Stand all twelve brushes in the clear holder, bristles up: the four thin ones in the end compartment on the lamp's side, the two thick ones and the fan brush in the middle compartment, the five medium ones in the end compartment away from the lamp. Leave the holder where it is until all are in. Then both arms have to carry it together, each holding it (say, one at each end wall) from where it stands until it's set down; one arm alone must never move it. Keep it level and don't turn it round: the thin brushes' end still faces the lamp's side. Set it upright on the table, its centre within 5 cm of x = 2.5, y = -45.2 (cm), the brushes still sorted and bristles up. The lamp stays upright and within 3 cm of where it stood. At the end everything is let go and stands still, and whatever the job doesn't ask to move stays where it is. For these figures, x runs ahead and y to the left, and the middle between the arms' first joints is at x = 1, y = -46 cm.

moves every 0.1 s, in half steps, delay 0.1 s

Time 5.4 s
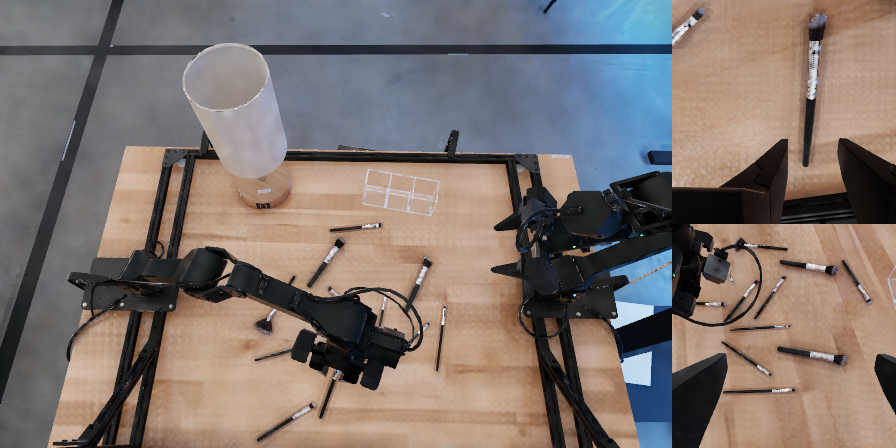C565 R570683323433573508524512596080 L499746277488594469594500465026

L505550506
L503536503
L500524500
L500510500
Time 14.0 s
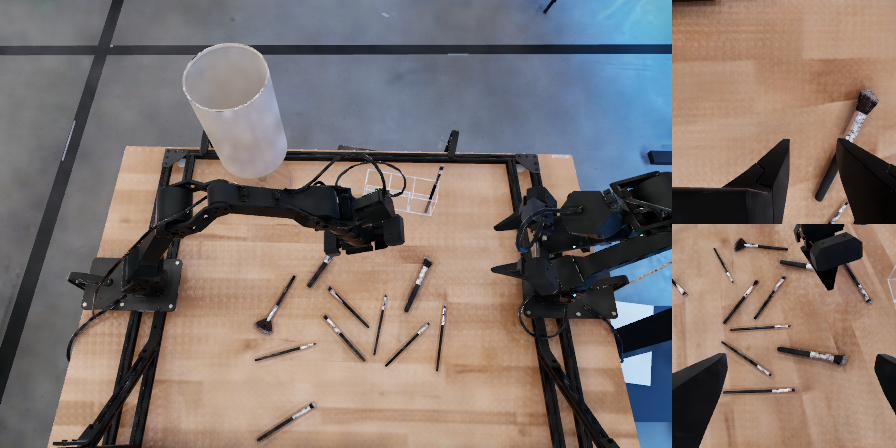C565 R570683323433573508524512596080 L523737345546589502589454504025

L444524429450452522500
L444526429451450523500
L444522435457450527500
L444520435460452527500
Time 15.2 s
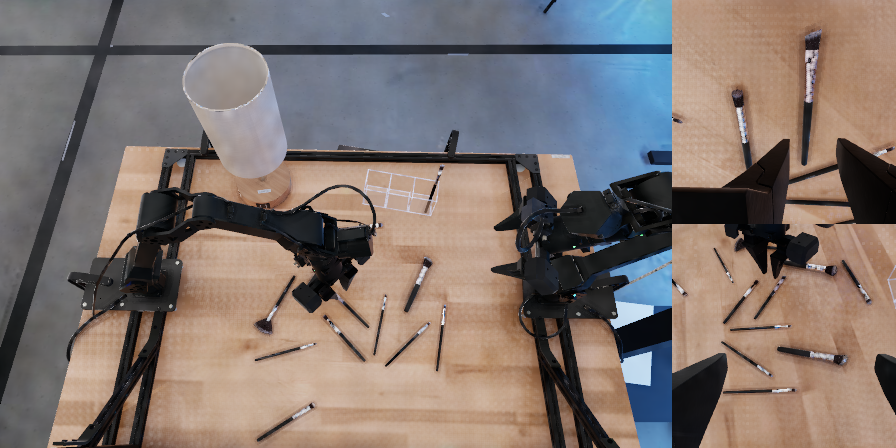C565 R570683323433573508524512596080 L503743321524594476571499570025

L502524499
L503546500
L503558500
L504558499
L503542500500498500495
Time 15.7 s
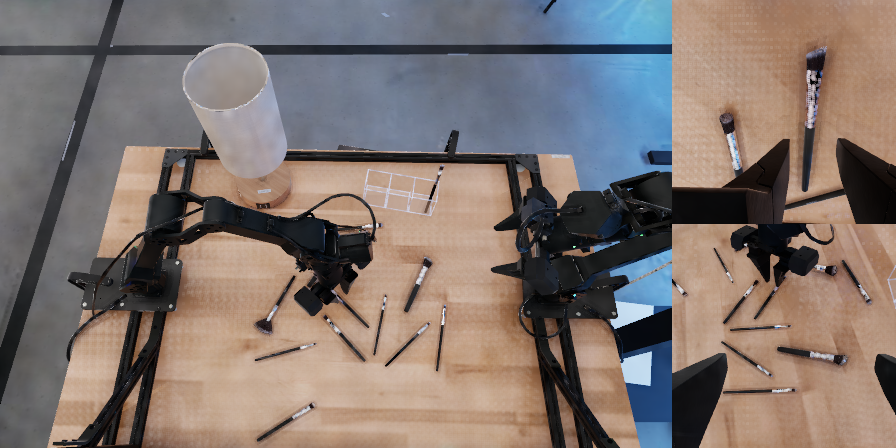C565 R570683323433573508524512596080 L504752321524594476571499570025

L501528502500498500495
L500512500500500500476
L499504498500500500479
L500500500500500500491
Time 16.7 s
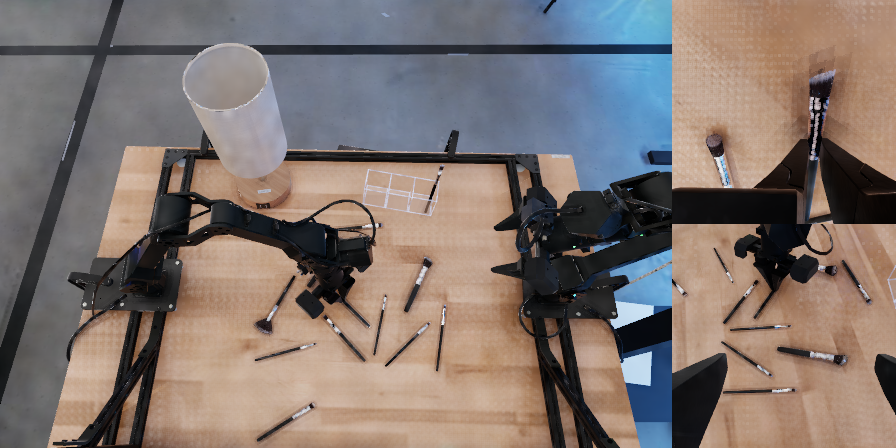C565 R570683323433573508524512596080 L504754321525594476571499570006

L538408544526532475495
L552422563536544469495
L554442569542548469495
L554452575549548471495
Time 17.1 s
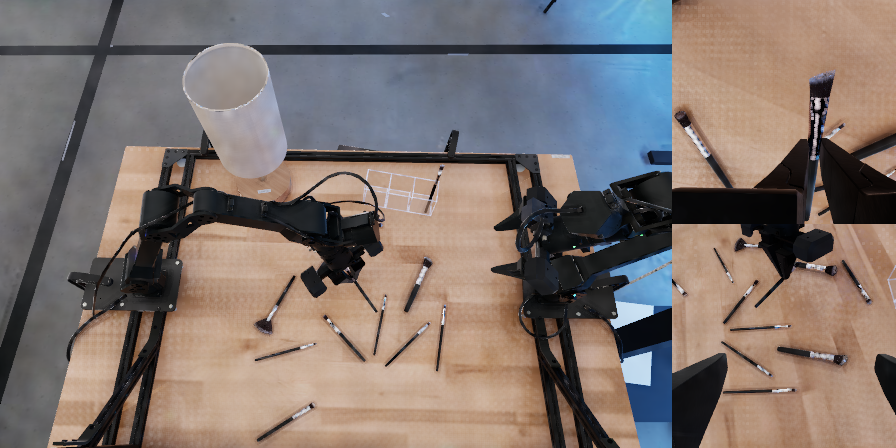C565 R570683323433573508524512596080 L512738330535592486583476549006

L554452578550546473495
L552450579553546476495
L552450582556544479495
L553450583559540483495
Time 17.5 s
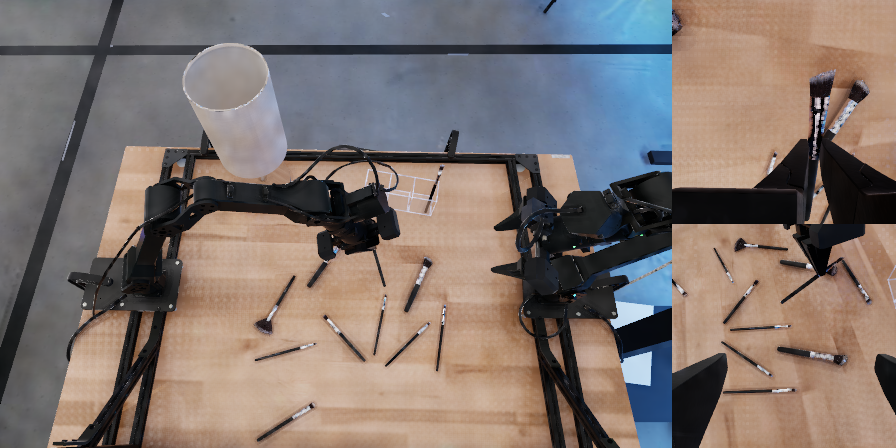C565 R570683323433573508524512596080 L523729346550587502586450507006

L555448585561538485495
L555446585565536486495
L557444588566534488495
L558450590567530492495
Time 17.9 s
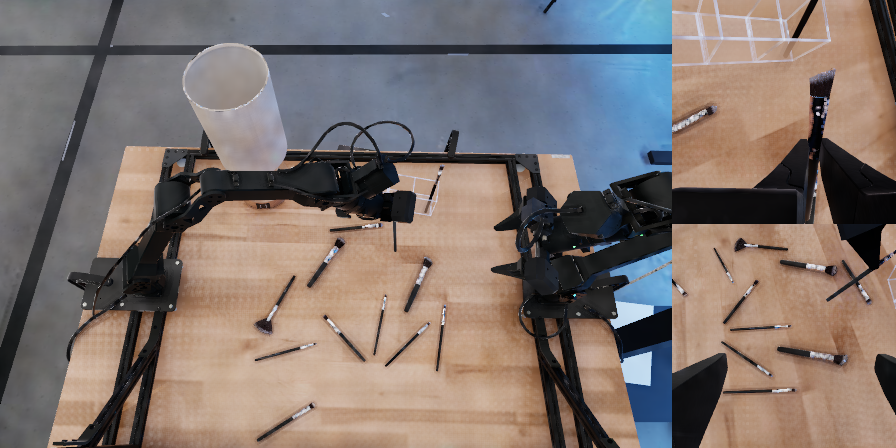C565 R570683323433573508524512596080 L534719363562576521576448461006

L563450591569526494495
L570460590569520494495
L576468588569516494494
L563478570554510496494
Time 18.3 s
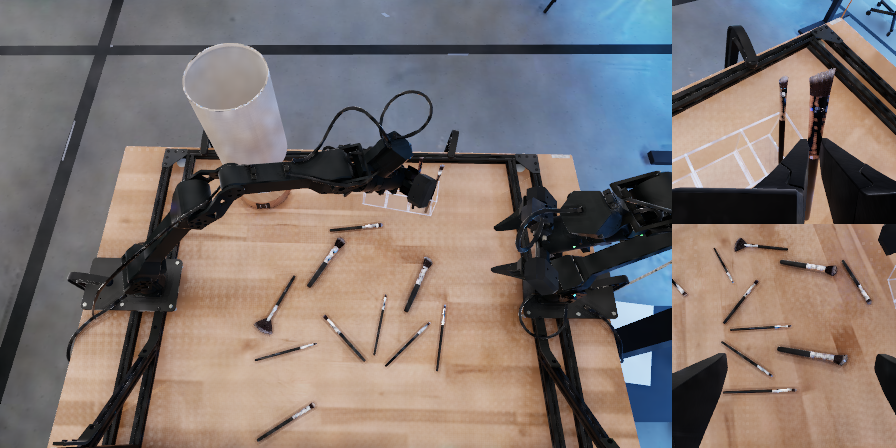C565 R570683323433573508524512596080 L548711381571558540564471428006

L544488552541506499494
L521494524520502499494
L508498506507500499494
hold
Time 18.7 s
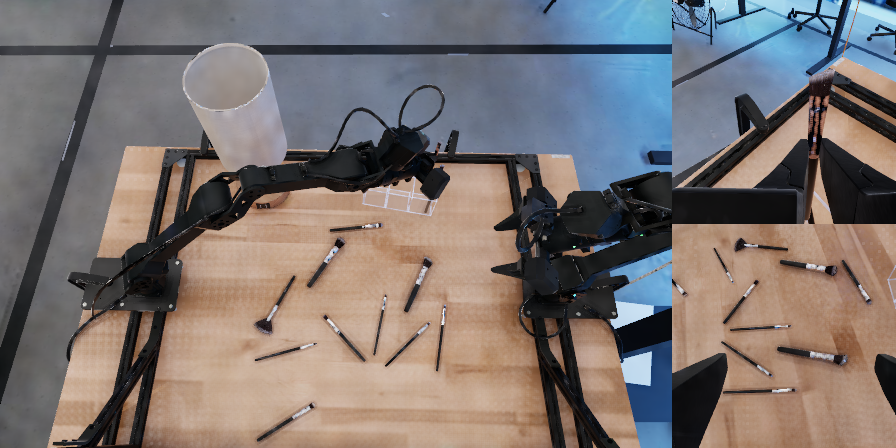C565 R570683323433573508524512596080 L556709390574546549560489421006

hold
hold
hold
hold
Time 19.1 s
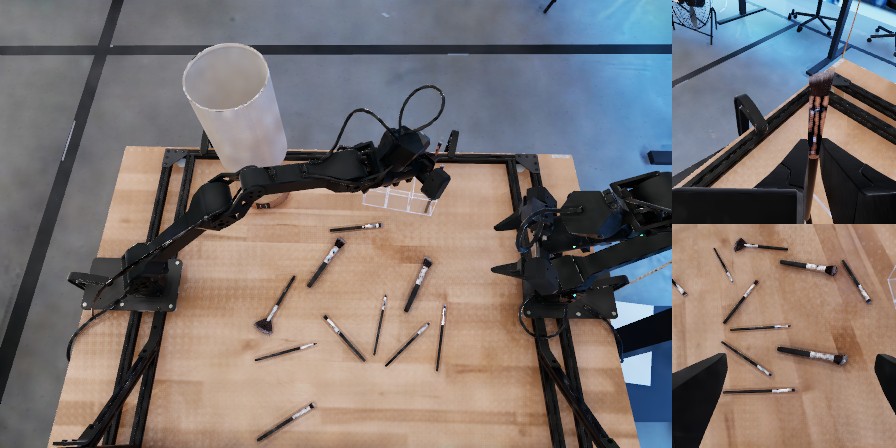C565 R570683323433573508524512596080 L556709390574546549560489421006

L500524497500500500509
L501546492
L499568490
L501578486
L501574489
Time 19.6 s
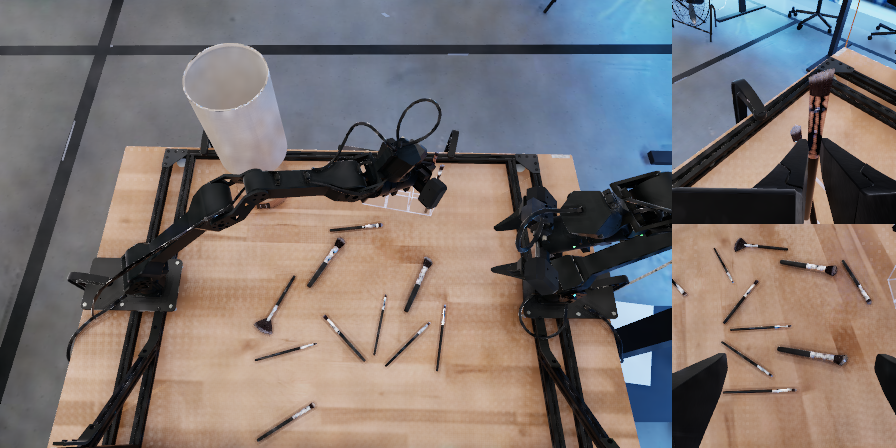C565 R570683323433573508524512596080 L556719388574546549560489421006

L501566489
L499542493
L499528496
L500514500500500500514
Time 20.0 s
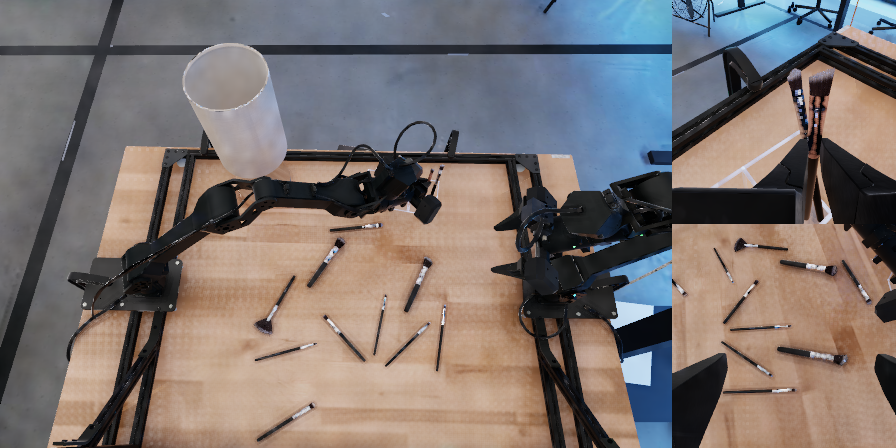C565 R570683323433573508524512596080 L555730386574546549560489421006

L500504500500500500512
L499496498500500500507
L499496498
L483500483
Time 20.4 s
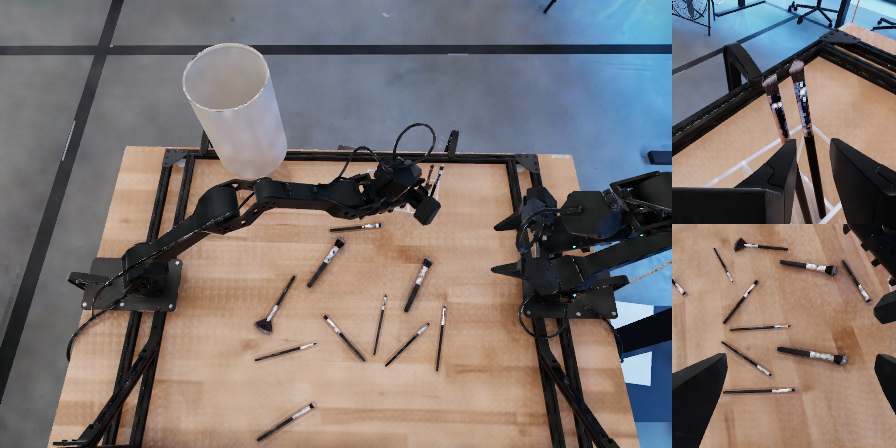C565 R570683323433573508524512596080 L555732386574546549560489421018

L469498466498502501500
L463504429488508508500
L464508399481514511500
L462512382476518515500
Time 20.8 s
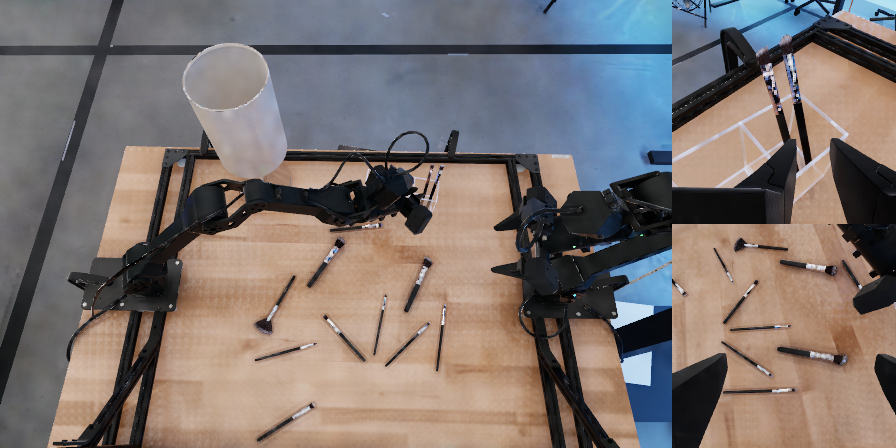C565 R570683323433573508524512596080 L549732377574551545558487420018

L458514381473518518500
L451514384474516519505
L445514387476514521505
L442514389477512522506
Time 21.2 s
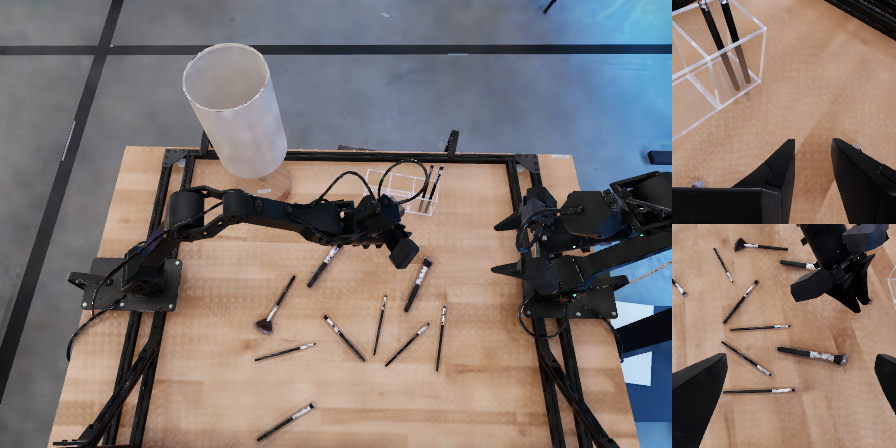C565 R570683323433573508524512596080 L540734353570566526551479416020

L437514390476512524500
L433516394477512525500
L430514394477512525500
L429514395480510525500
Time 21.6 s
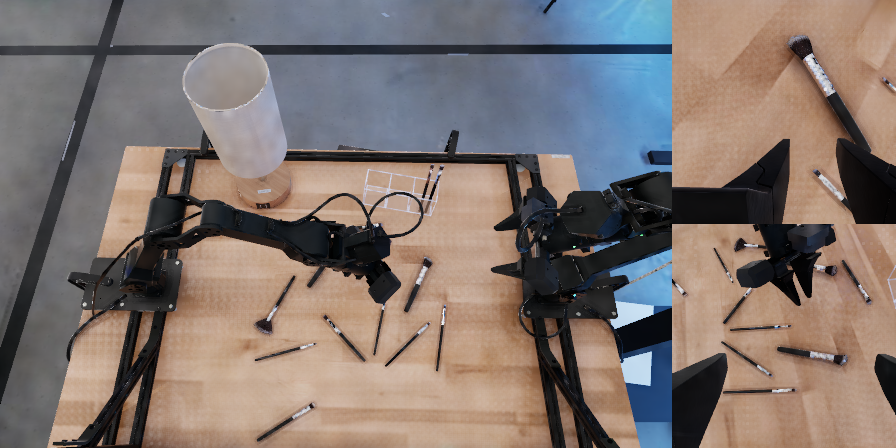C565 R570683323433573508524512596080 L527737331559580509548474416025

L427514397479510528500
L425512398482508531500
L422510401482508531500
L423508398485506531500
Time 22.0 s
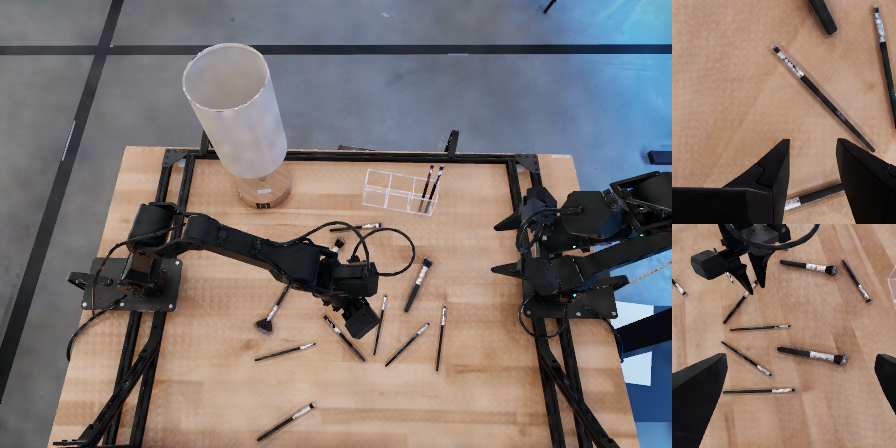C565 R570683323433573508524512596080 L512739311542591495548473417025

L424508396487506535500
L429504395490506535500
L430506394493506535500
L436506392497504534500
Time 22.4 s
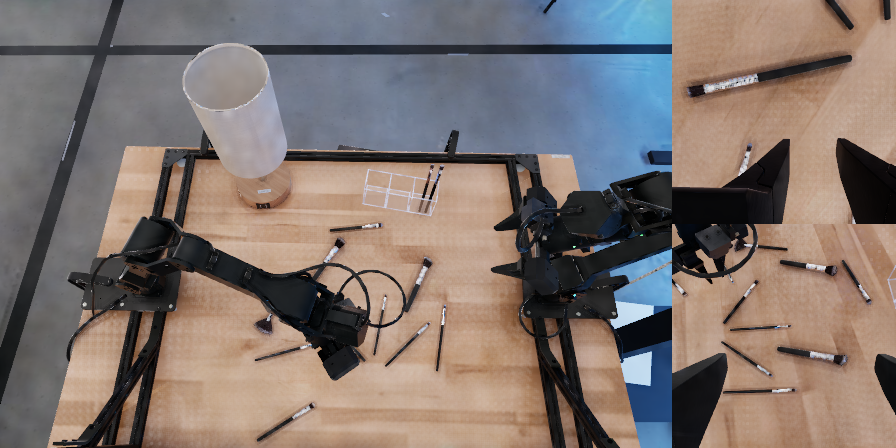C565 R570683323433573508524512596080 L497740290520597487550478416025

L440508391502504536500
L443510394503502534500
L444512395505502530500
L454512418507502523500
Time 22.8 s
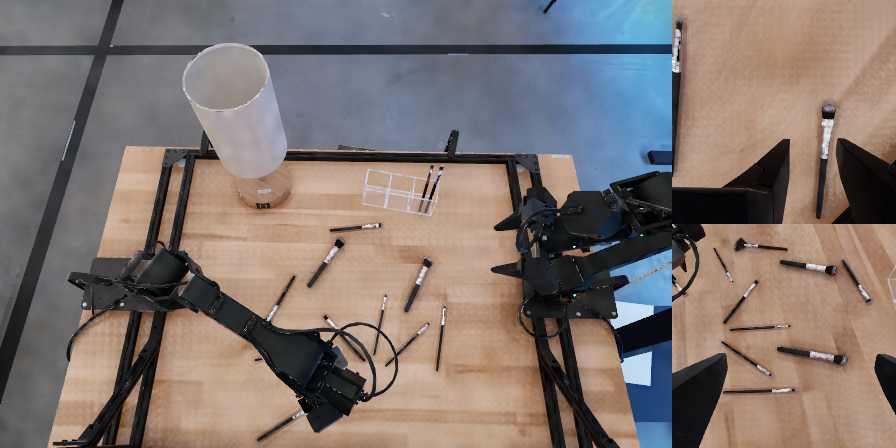C565 R570683323433573508524512596080 L484742268496599488552492415025

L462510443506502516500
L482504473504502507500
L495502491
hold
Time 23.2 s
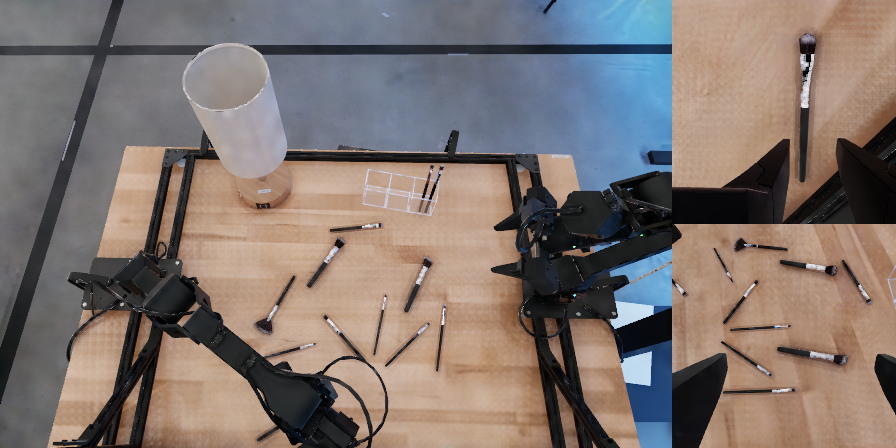C565 R570683323433573508524512596080 L478744258486599492551500414025

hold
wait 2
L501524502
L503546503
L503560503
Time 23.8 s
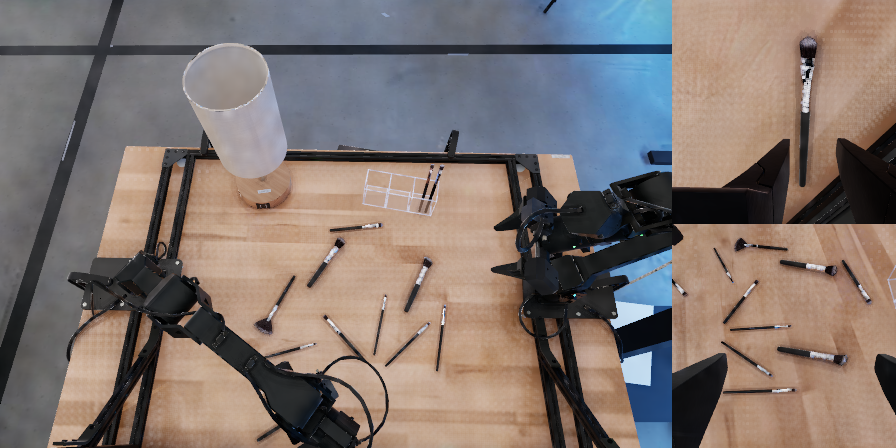C565 R570683323433573508524512596080 L478746259486599491551500414025

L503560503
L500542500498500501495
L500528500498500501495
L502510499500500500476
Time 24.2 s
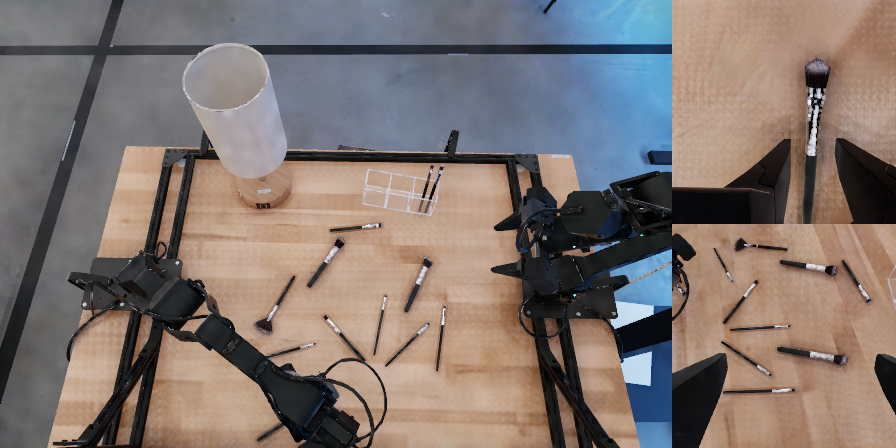C565 R570683323433573508524512596080 L479756259486599491552500414022

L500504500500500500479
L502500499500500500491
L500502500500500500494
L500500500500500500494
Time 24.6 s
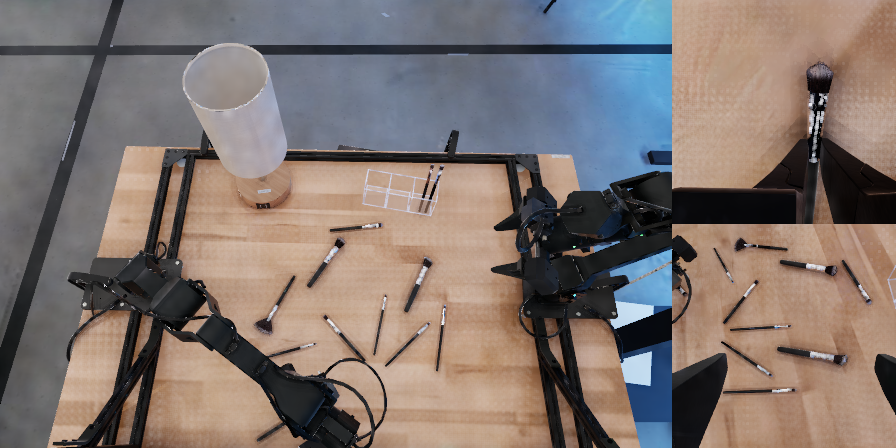C565 R570683323433573508524512596080 L479757259486599491552500414006

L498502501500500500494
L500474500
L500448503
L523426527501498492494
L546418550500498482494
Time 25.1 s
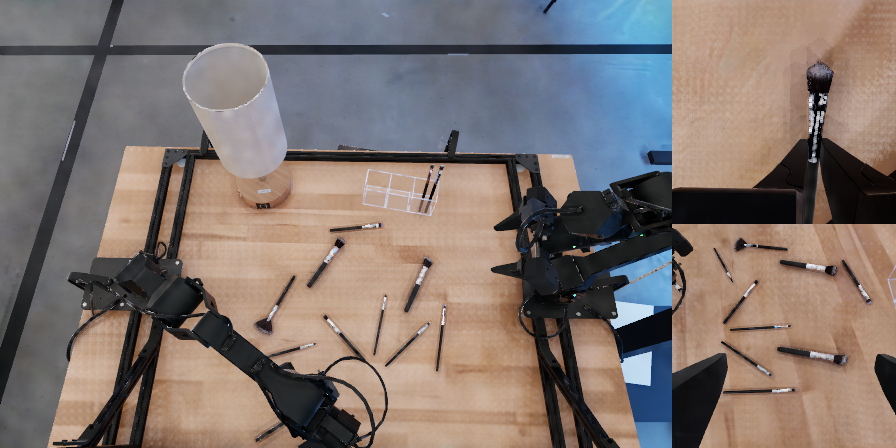C565 R570683323433573508524512596080 L479751260486599491552499414006

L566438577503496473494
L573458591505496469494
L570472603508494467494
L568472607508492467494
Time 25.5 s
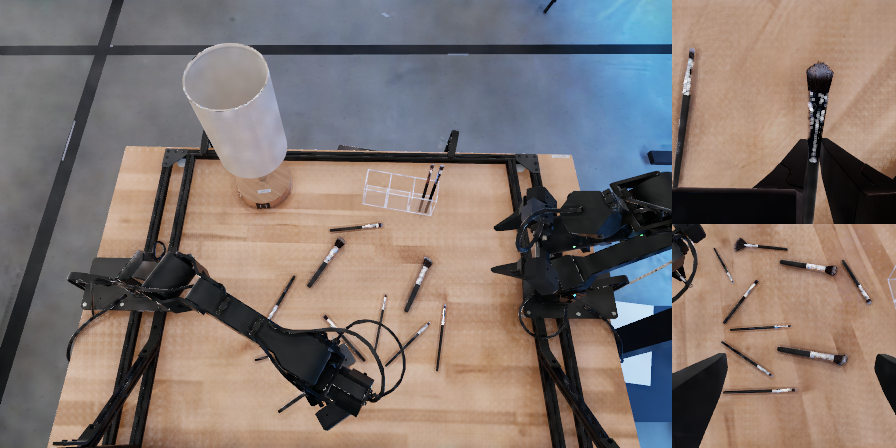C565 R570683323433573508524512596080 L492740276504600493553492416006

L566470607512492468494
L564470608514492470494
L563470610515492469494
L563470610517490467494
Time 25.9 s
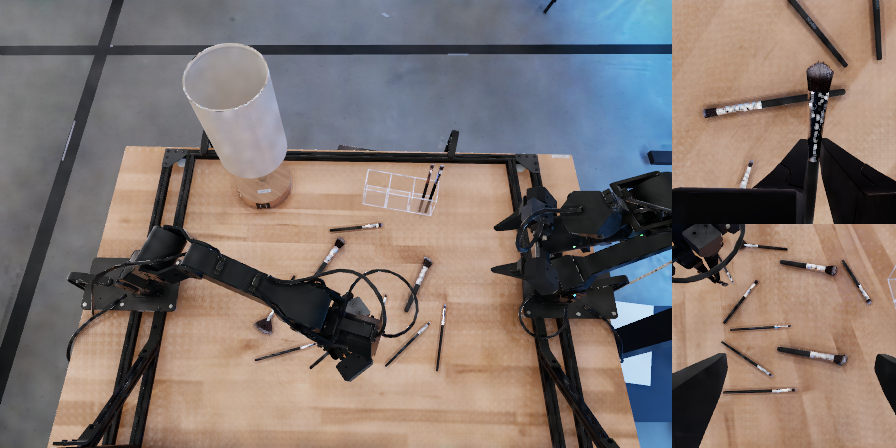C565 R570683323433573508524512596080 L505734297526597502555487418006

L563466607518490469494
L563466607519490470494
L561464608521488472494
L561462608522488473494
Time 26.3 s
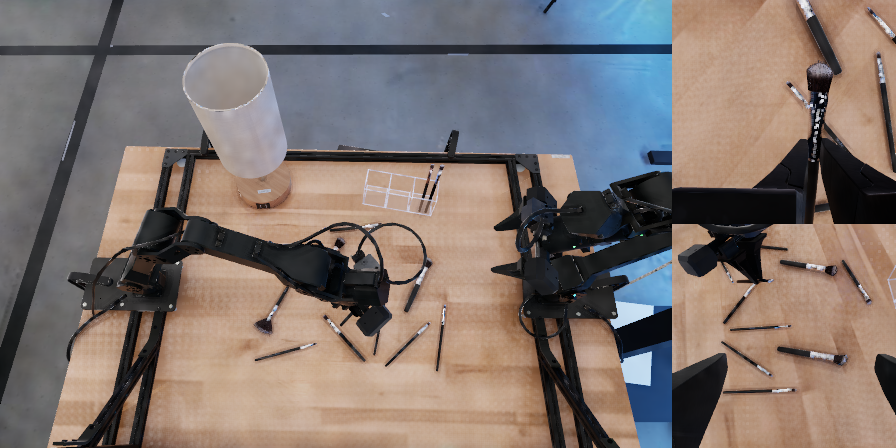C565 R570683323433573508524512596080 L518728319545588516558485420006

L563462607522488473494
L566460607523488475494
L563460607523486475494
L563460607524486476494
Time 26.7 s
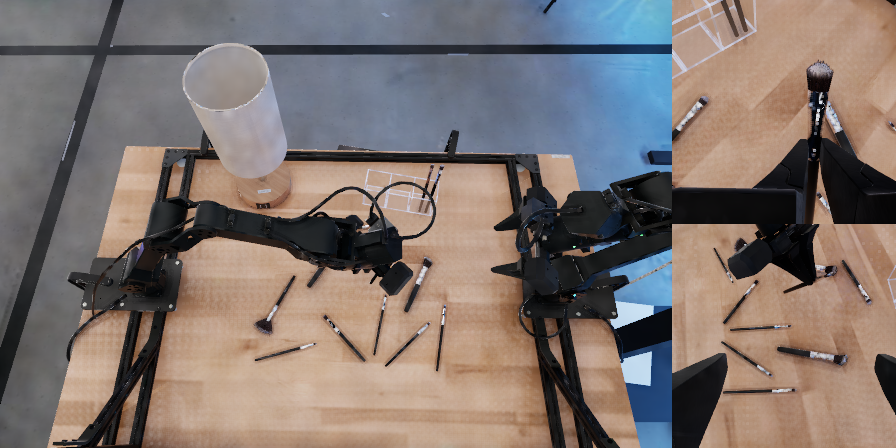C565 R570683323433573508524512596080 L531721340558575533562486423006

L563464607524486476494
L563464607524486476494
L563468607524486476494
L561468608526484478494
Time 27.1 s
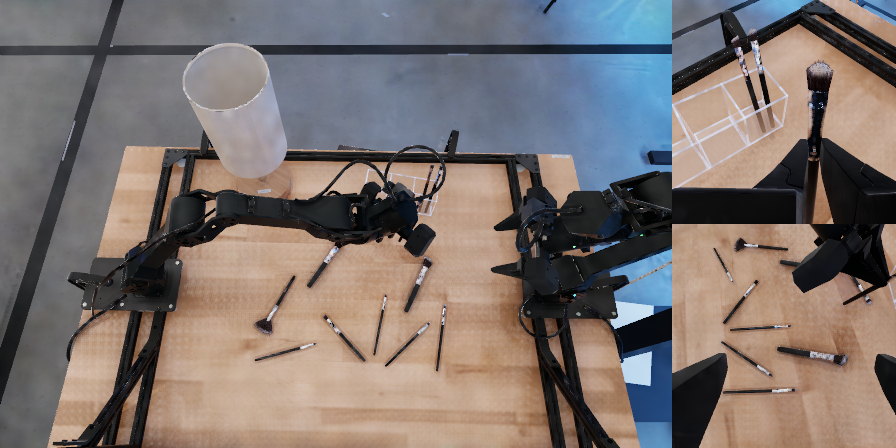C565 R570683323433573508524512596080 L544715362565558550567488426006

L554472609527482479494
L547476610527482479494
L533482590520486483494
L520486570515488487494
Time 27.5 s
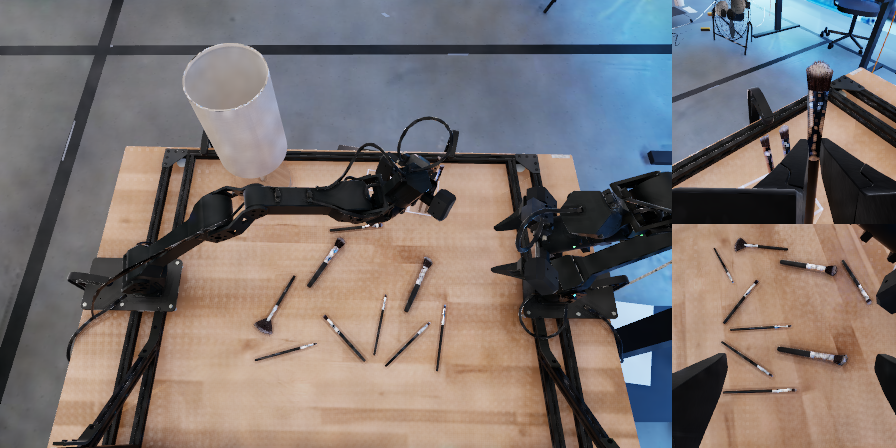C565 R570683323433573508524512596080 L555711383565538565573491432006

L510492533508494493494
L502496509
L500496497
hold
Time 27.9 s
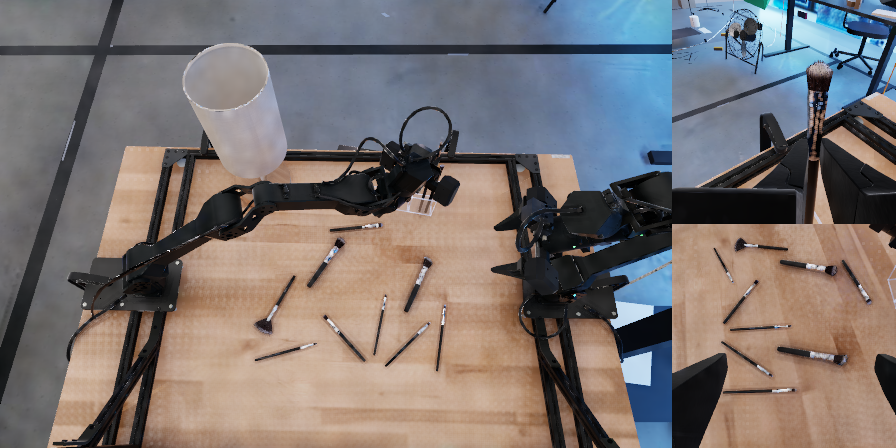C565 R570683323433573508524512596080 L557710390564532570575492435006

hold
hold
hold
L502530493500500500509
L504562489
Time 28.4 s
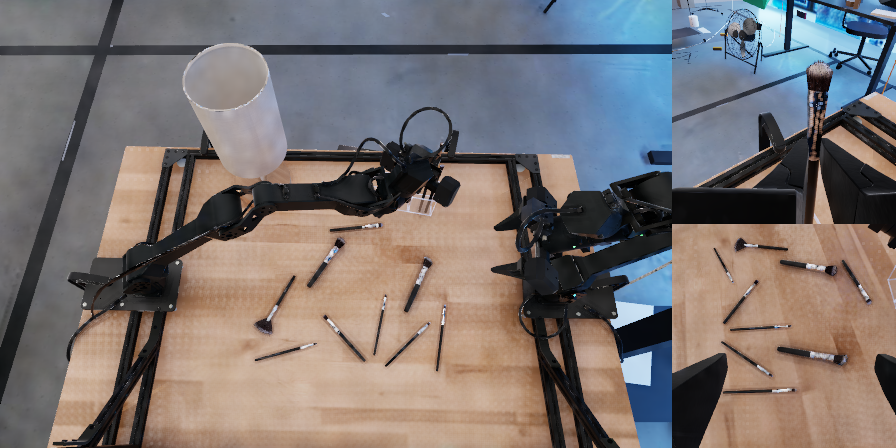C565 R570683323433573508524512596080 L557710390564532570575491435006

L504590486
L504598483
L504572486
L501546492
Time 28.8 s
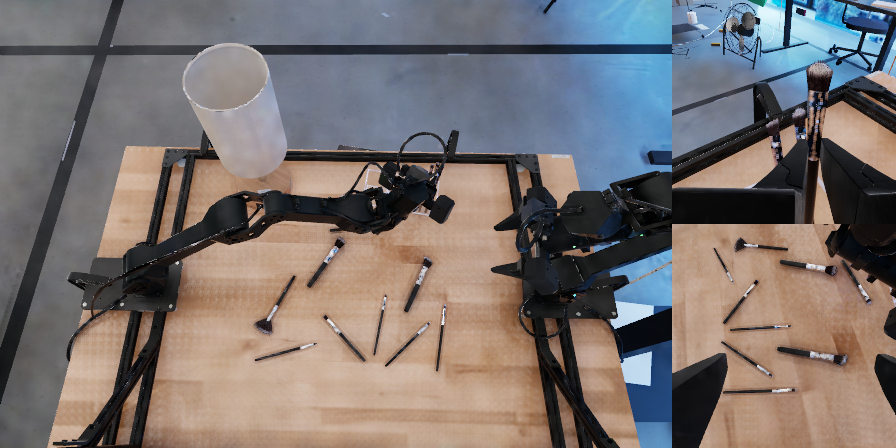C565 R570683323433573508524512596080 L558726386564532569575491435007

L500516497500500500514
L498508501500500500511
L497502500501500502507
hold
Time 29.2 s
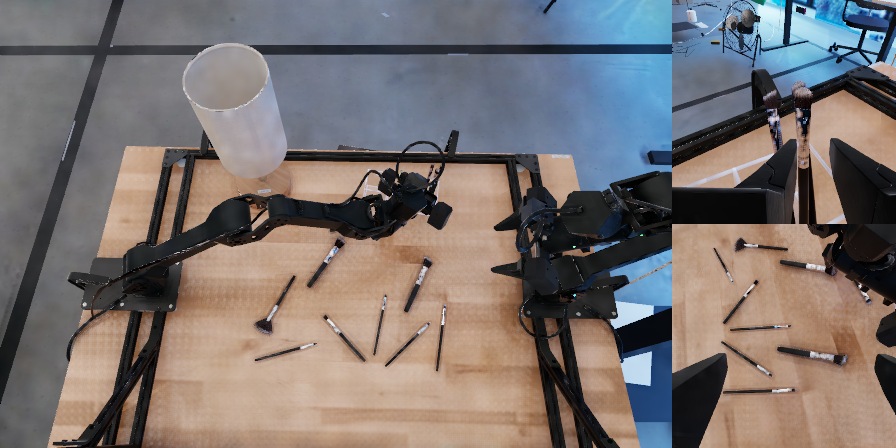C565 R570683323433573508524512596080 L558730386564532569575491435017

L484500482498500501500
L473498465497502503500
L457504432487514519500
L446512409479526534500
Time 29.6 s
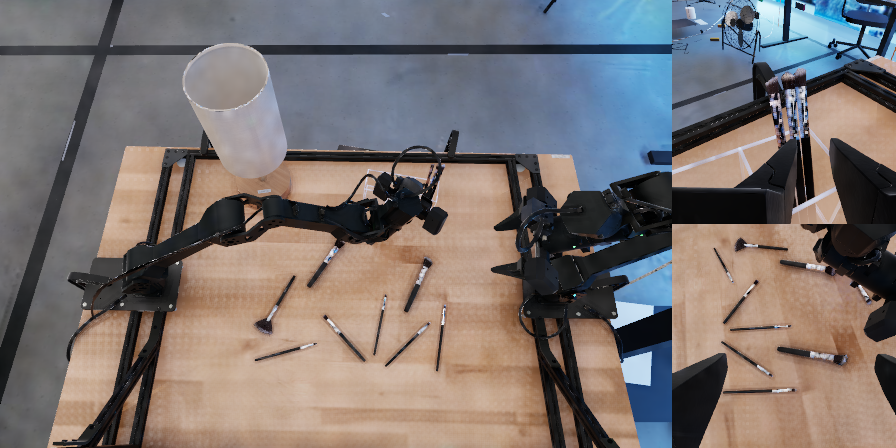C565 R570683323433573508524512596080 L554730381565535568574492433017

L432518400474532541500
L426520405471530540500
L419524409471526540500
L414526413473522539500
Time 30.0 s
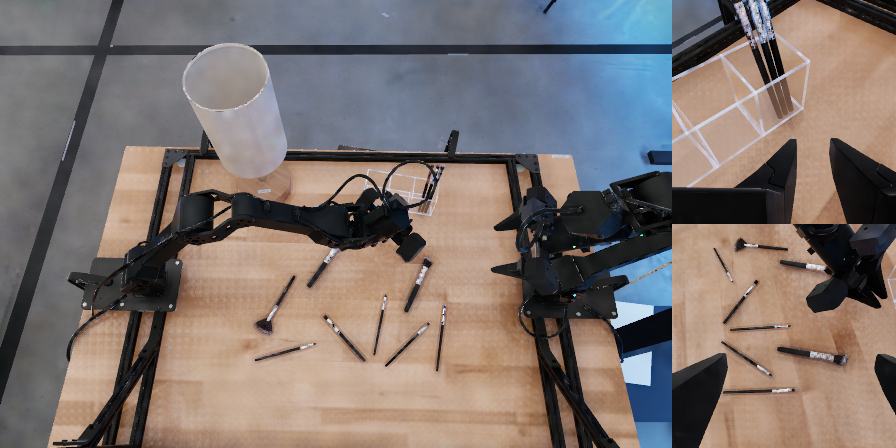C565 R570683323433573508524512596080 L540733362562563546561497421017

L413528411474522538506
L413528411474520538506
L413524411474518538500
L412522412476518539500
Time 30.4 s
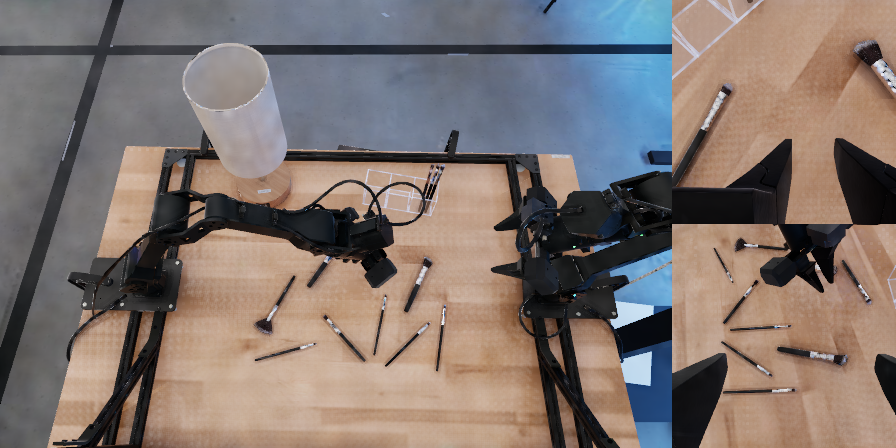C565 R570683323433573508524512596080 L522737344548585524550496414023

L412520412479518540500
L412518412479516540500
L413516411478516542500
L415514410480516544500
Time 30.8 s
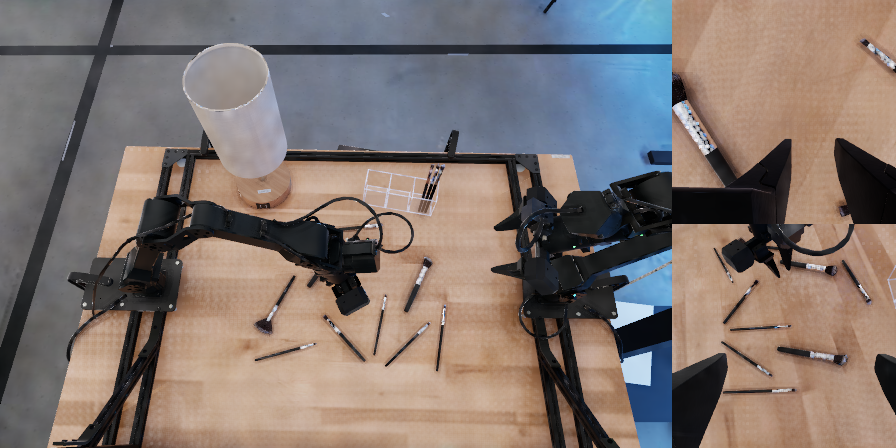C565 R570683323433573508524512596080 L504741326524597506541495409023

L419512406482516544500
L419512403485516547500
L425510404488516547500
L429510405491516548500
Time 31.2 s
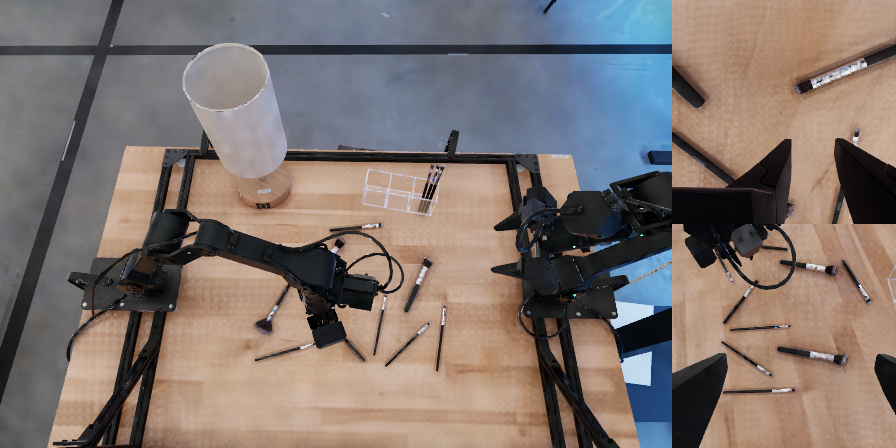C565 R570683323433573508524512596080 L488742308492599493533496406023

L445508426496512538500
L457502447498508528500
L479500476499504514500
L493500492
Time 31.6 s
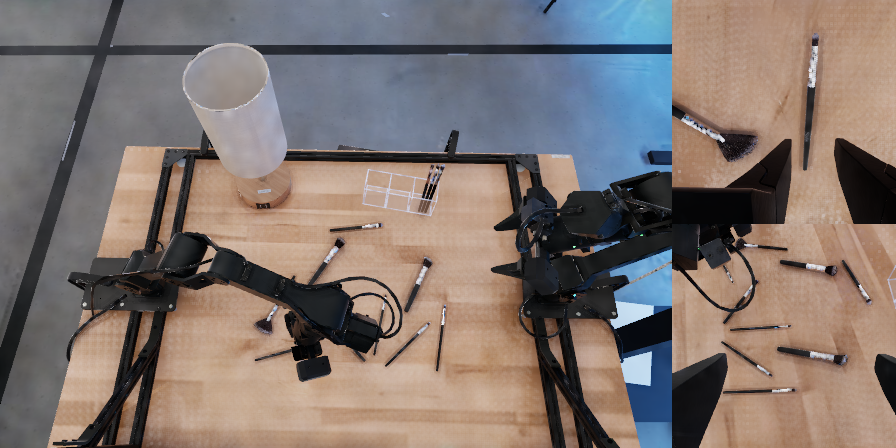C565 R570683323433573508524512596080 L478743294469595492526500403023

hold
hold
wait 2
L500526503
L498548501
